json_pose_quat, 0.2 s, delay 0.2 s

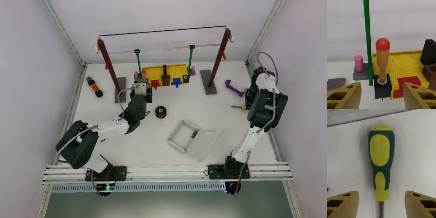R 358 -477 56, -4 -16 -99, -98 19 1, 45. L 388 115 215, 99 -5 -10, -5 -100 0, 43. Camera -172 10 950, 50 0 -87, -1 -100 -1
{"right": {"position": [0.358, -0.477, 0.056], "rotation": [0.067, 0.635, -0.768, 0.049], "gripper": 0.045}, "left": {"position": [0.388, 0.115, 0.215], "rotation": [0.016, 0.741, -0.019, 0.671], "gripper": 0.043}}

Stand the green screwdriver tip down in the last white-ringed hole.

{"right": {"position": [0.355, -0.476, 0.032], "rotation": [0.067, 0.639, -0.765, 0.043]}, "left": {"position": [0.388, 0.115, 0.216], "gripper": 0.044}}
